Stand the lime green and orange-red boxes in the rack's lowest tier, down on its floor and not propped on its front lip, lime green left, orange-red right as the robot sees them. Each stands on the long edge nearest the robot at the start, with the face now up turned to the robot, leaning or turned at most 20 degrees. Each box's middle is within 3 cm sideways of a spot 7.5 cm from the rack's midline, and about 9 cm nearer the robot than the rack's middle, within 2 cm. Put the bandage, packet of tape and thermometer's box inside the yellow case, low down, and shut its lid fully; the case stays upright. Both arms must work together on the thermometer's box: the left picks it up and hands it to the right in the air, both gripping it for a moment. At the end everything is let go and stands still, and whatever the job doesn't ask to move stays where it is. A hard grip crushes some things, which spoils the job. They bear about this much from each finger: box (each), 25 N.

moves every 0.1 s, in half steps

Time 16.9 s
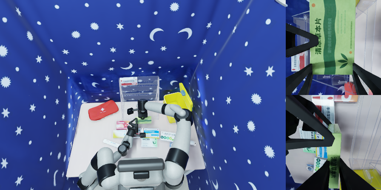C557 R502786384501599487494513599017e555692339 L491792382537511592505599486068e420769274

R500500500500500500495
R500500500500500500495
R500500500500500500506
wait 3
L500500500500500500523
L500500500500500500523
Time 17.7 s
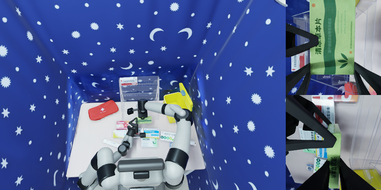C557 R502786384501599487494513599017e555692339 L491792382537511592505599486081e420769274

L500500500500500500515
hold
hold
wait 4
R482502515504500501500 L494498484
R463502528510500500500 L487498466
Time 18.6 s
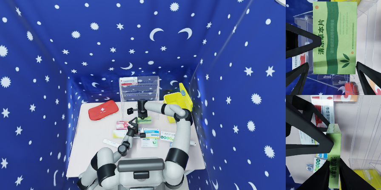C557 R501786385502599488495512599017e553693340 L491791381537511592505599487089e418767273

R430506551520500502500 L465506449487500505500
R401504567527500504500 L444516441475500512500
R396508568527500504500 L424524449457502519495
R403514559525498503500 L415538455444502524495
R433538536516498502500 L410538461442504527492
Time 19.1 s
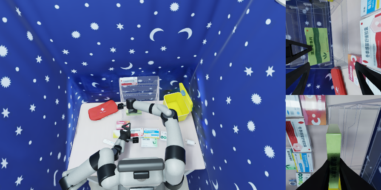C557 R481789401501600510495490599017e537701344 L475797367535544583495589454083e402746273

R460560518509500501500 L403526468445506530492
R482580505 L396512481449504530492
R491584499 L401516474448502529492
R495568497 L408522467444502527492
R489550495 L409524463443502526492
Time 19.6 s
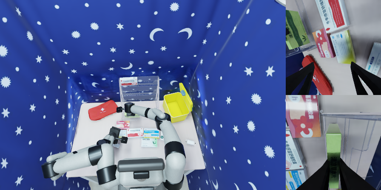C557 R478806403500599511496489599017e531713344 L453804359521585548476552418067e393713284

R491530499 L405522468444502524492
R494520501 L398522472444502527492
R497508500502498501514 L406530470448502525492
R496502502502498501512e504508501 L416536473451502522492e506502519
R499502502500500500507 L451542480468500511493e508518520
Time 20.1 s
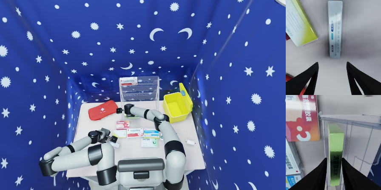C557 R478809404500599513494487599028e530715344 L429812350501600503469503405051e394707286

R498502496 L481536499487500505500
R499474494 L504524508
R500450493 L499520502
R501434496 L498514496
R504436498 L497508498
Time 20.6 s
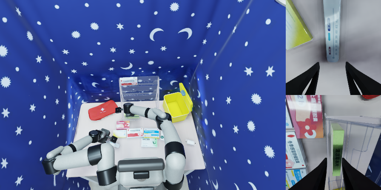C557 R477801401500599512494488599028e532711344 L429816351501600500468500405049e394711288

R506456499 L497504498
R503472500
R503488500
R503496500
hold
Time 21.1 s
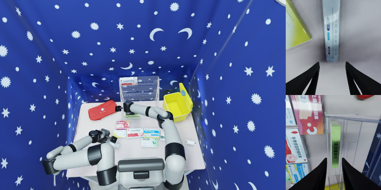C557 R477796401500599513494487599028e534708345 L428817350501600500468500405049e394712288

hold
hold
hold
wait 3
L502520501
L504540501
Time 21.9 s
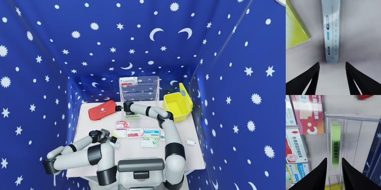C557 R478796401500599512495488599028e534708345 L428819350500600500468500405049e394713289

L508548499
L510544500
L505528503
L502518504
L503506507503500500495
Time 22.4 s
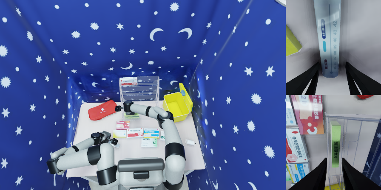C557 R478796401500599512495488599028e534708345 L429827350500600499468499405048e395720290

L503500507503500500495
L502498504500500500492
L502498504500500500492
L502498504501500498492
L501498506503500500492
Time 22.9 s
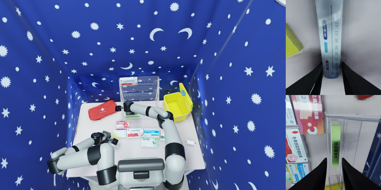C557 R478796401500599512495488599028e534708345 L429828350501600499468499405034e395720290

L499498502500500500492
L499498502500500500492
L499498502500500500492
L500500500500500500495
L500500500500500500495
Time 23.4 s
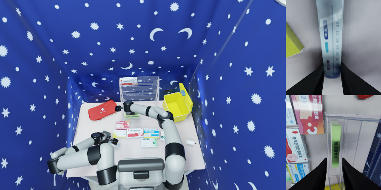C557 R478796401500599512495488599028e534708345 L429827350501600499468500405029e395720290

L500500500500500500506
hold
hold
hold
R502494497493504507500 L500484497
R505490493485510514500 L500468497
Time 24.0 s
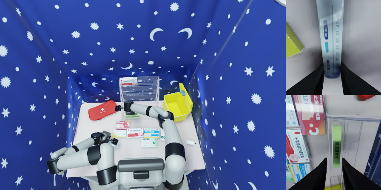C557 R478795401497600509497491600028e535707345 L429826350501600500468500405029e395719290

R511482491474518526500 L506446499504502498500
R515480486464524533500 L509432504508504496500
R519476487459528537506 L525426520520512485500
R522482483459528537506 L537426538531518477500
R520482482458528539506 L543428547537522475500
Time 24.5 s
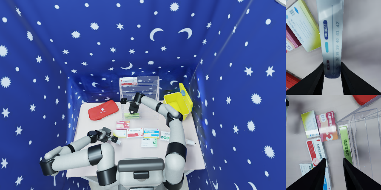C557 R480788398470594485515521597033e546707345 L434812354511599512461515409029e394708287

R517480483457528541500 L544430553540522474500
R517478483457528541505 L547432555541524473500
R519478484458528539500 L548434553540524472500
R522480486456530538505 L545434554541524473500
R520480485456530538500 L539436556540522474500
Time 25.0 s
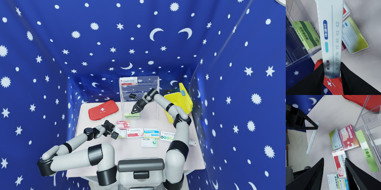C557 R482780394434566465521561577039e557713344 L446795368540582540454556431029e394703286

R520482485456530538500 L544436555541524473500
R520482485456530538500 L550436555541524470500
R520480485455528539505 L553438550540524472500
R519480484457528541505 L553440550540524472500
R514478483457528541506e545558471 L553438550541524470500
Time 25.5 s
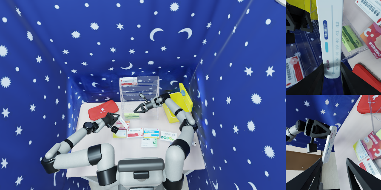C557 R486772391408524468509590543045e568722339 L457778383566552554460586467029e394710290

R514480483456528538500e544560465 L553438550539524469500
R509486484459528534500 L552446544534522473500
R503490482461526531500 L550450540533520474500
R489492488472518522500 L539462528524516480500
R479496492481512513500 L528474520518512485500
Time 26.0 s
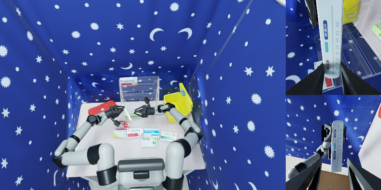C557 R486765387402484489483598510048e576734332 L468764395584518551478597502029e398727298

R476500496491506506500 L518484513511508491500e515560503
R479504492 L513486509507504493500e513560495
R488510496 L512504496
R492510494 L514514488
R495508497 L506506495
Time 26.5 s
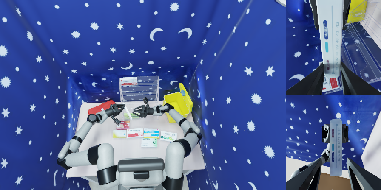C557 R484764388402482491482598508048e576735331 L469761397586512550482598507029e400735298

R495508497 L508502496
R495508497 L508502496
R495508497 L507502497
R495506497 L505500496
R497504498 L504500498
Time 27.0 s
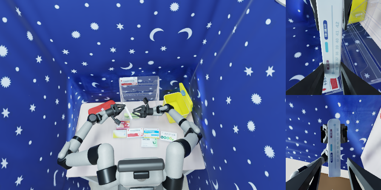C557 R484765387402483491482598508048e576735331 L470761397586512550482598508029e400735298

R497502498
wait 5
R483496503
R468490507503502500500
R459488503
R461490500
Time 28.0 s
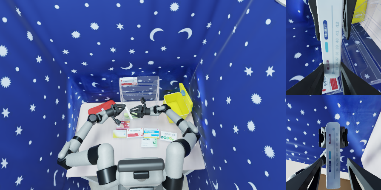C557 R478764388402483492483598509048e574736332 L470761396586512550482598507029e400735298

R472492498
R481494499
R494496501500500500495
R499498502500500500495
R502500501500500500492
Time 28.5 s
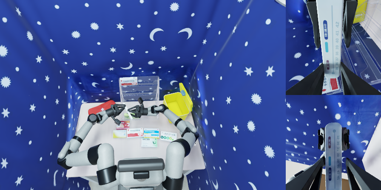C557 R474763387402483492482598508042e572737333 L470761396586512550482598507029e400735298

R502500504500500500492
R502500504500502500492
R502498501500500500492
R503500502501500498492
R502502501501500498492
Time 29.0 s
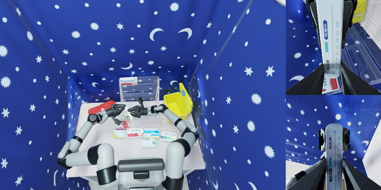C557 R474763387402482492482598508029e572737333 L470761396586512550482598507029e400735298

R502500501500500500492
R502500501500500500495
R500498500500500500495
R500498500500500500506
hold
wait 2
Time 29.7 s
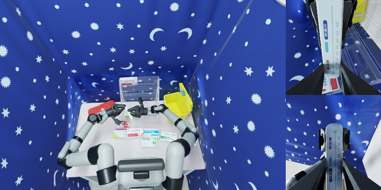C557 R474763387402482492482598508029e572737333 L470761396586512550482598507029e400735298

L500500500500500500527
L500500500500500500527
L500500500500500500518
hold
hold
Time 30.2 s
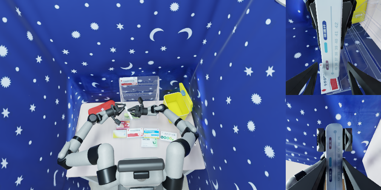C557 R474763387402483492482598509029e573736333 L470761396586512550482598507055e400735298

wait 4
R520502502501500498500
R541506504502500497500
R577504515509504477500 L492504494494498501500
R599494526516506460500 L484510491489494505500e494512477
R610482536525506447500 L477528491474484509500e486500468
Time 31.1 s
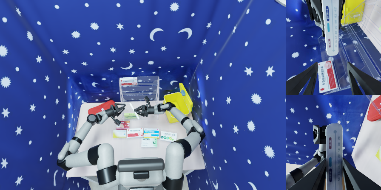C557 R489765390400503493502599515029e580728330 L469762396584516551480598502055e399735296

R607480536526506442500 L475546490463478511500
R605480535526506442500 L473564486452474515508
R605484532524506441500 L468560487451472517508
R607486532524506441500 L468556487449470518508
R606484530525504440500 L468556487449470518500
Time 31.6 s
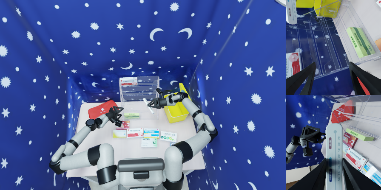C557 R513761398412547503546583532029e588708327 L463776392569546556474588460063e395727291

R606484533525506440500 L468550490451472517506
R605486532524506441500 L467550491451470517500
R604498529524504441500 L470552491451470517506
R604508529524504441500 L472548490451472517500
R600534529523506443500 L476546493452472515506
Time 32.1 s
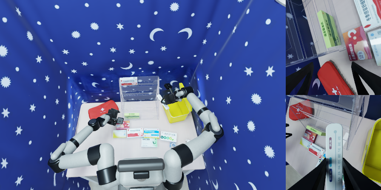C557 R539760406448583521581540543029e589696323 L455791389545578542478556420071e395723292

R597554529525506444500 L479546492451470514505
R577574522519504455500 L476550493451470514506
R558588514513504465500 L476550493451470514500
R551606514511502471500 L482552495456472513506
R548618519510502472500 L485556497461474514500
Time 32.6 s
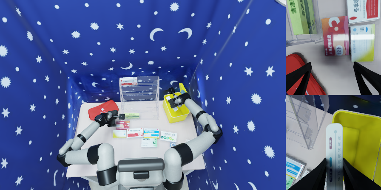C557 R561780413487591539591495542029e589702323 L448806385525596509499510400080e401732301

R547622521505502482500 L496552499474484509500
R543616523501500491500 L505542503485492504500
R536608525 L504526505494496501500
R530604526 L501516506
R514594525 L498508503
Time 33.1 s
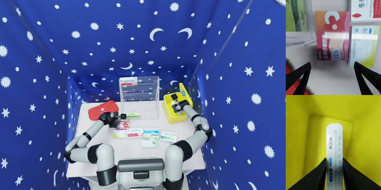C557 R573805418496592540590486541029e584716329 L449814385522598500505499400082e405737306

R503590520 L496504502
R491576513 L496502502
R486562510 L496502502
R484536508 L496502502
R487522505 L496502502
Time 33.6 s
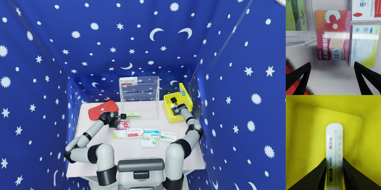C557 R575823421495592539590487541029e576727333 L449814385522598500505499400082e406737306

R490508503502500504514
R495502504502500504514
R498498503500500503509
R498498503
R496498502
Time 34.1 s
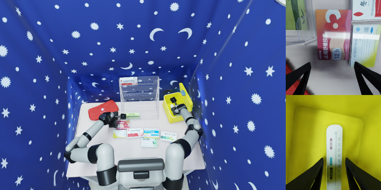C557 R574823422495591540590487541041e576727334 L448814385522598500505499400082e406737306

R496498502
hold
hold
hold
hold
R500474497 L506520499500502500500
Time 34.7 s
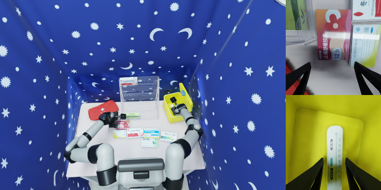C557 R573823422493591540590489541041e577726333 L448815385521598501506500400082e406738306

R497450493 L510540497
R495416487 L515550493
R500396483502502494500 L517550493
R484384474502500494500 L514532498
R469382468 L508520499
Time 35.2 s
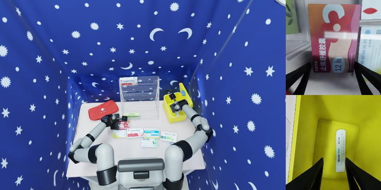C557 R567801417492591540590490542041e585715328 L450824385521598501506499400082e409743307

R469408471 L507508497
R483434478 L503504495
R496466485 L503500495500502500495
R505486486 L501500496500502500495
R501496491 L502500497500502500492
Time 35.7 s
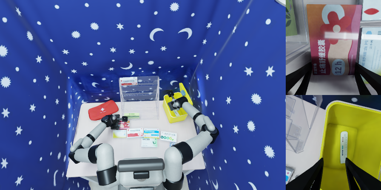C557 R562788414492591541590489542041e588707325 L450825385521598501506499400076e410743307

R503502492 L504500498500502500492
R506502495 L504500498500502500492
R506502495 L502500497500502500492
R506502495 L502500497500502500492
R505502496 L503498500500500500492
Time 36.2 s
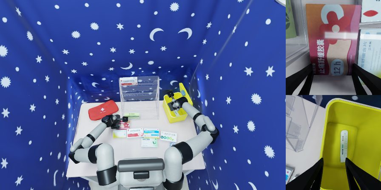C557 R562788413493591540590489542041e588707325 L451825385522598501504500400066e410743307

L500500500500500500495
L499500502500500500495
L497500500500500500506
hold
R482494495496492499500 L497482498
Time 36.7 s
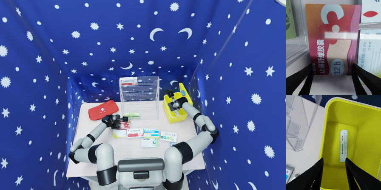C557 R562789412494592539590488542041e588706325 L451825384522598501504500400066e409743307

R463490486492482497500 L493462495
R426480477488466496500 L505440493514498500500
R397474469481454496500 L511426495526498501500
R378468465478446497500 L532438493545498502500
R377464467479444495500 L541462487555498502500
